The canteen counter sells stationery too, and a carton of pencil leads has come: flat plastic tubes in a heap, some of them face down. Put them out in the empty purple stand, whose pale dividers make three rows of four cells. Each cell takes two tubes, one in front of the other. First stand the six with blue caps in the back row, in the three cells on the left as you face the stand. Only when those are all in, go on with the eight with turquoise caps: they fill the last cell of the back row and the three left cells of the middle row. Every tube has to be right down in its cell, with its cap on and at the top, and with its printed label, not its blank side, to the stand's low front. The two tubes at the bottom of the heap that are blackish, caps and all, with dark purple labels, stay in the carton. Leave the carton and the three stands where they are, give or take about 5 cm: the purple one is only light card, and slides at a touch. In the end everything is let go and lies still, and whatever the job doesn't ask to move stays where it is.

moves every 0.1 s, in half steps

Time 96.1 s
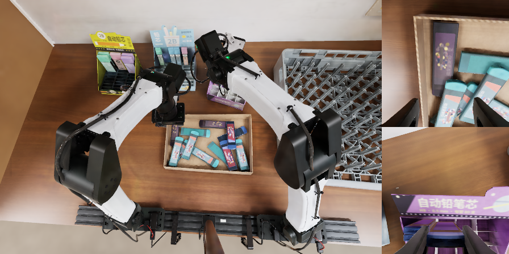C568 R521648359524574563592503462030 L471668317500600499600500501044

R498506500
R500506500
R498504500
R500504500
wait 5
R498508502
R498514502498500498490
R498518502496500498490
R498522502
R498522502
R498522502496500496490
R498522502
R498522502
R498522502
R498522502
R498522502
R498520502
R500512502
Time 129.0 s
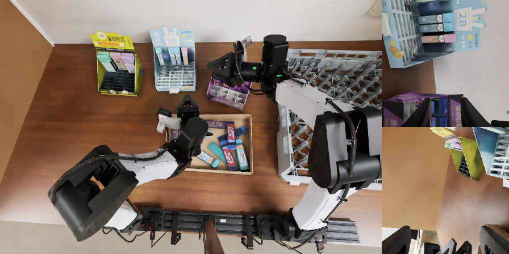C568 R504637350405519526524596516060 L484651334489519598505402520024

R445558473471488511500 L452486500526460478500
R458552478474492504500 L461492495517470486500
R464548483478494500500 L463496495513472489500
R469548487482498500500 L468490497515474489500
R469548489486498499500 L470490499515476489500
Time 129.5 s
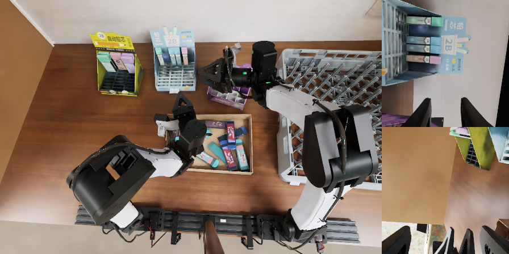C568 R497639346404516521519597512060 L478650335474508596492401506024

R471550491484500497500 L474490498511480489500
R475546494486500497500 L476488498513480489500
R478546496486502497500 L476484502515480487500
R478546496488502497500 L474488504515478489500
R476546496488502497500 L476484504515478487500
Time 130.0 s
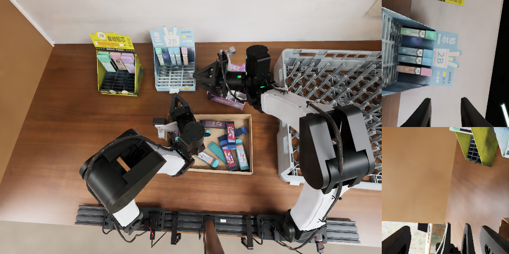C568 R493640344403516520519598511060 L475650335465502594485401497024

R480544498488500497500 L482482506511482491500
R486542499488500497500 L488482503507486493500
R490542503488500497500 L492484503506490495500
R492544503488502497500 L496486502504494498500
R492542503488502497500 L498486502504496498500
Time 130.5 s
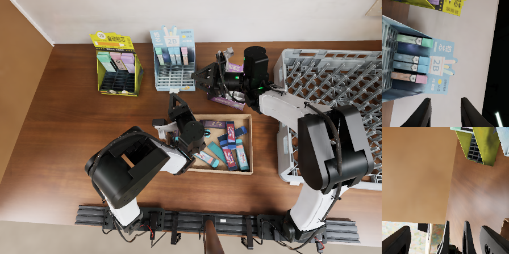C568 R492640344403516520519598511060 L473649335460501592483402493024

R492544503488500497500 L498486504
R492538501490500497500 L498486502
R496522500494500499500 L498490502
R498506500 L498494500
L500494500
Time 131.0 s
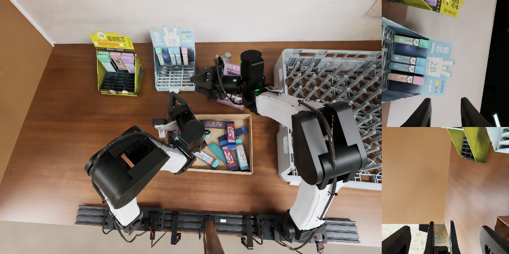C568 R491645344404518520520598506060 L473648335459500591482402492024

L500494500
L500496500
L500496500
L500496500
L500496500
L500496500
L500496500
L500496500
L500496500
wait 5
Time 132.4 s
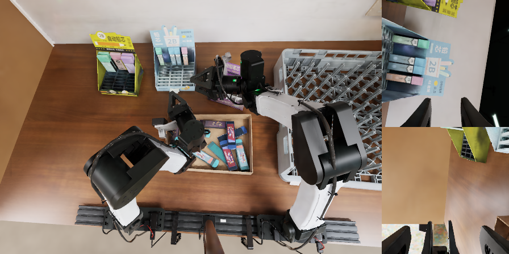C568 R491645344404518520520598506060 L473648335458500591482402492024

R514494505500504500500 L512504497491510507520
R531488509500508500500 L525510492481520514520
R556478519500514500500 L533512489478530518510
R575464525500518500500 L539516486475534516500
R566456524504516500500 L533522487481530512500
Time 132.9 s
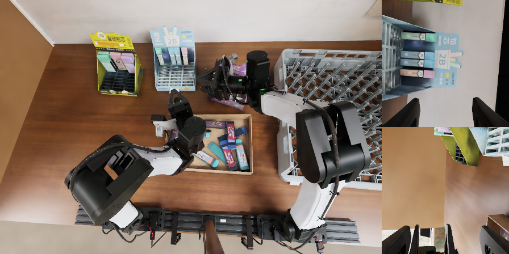C568 R497648347405521524521598500060 L475647335467507594493400505043

R568440522508516501500 L535522487483528510500
R574430521512518501500 L535528485481528512500
R582424523512520501500 L535530483477528514500
R570432518512516501500 L529524485483522512500
R570440518512516501500 L529524485485522511500
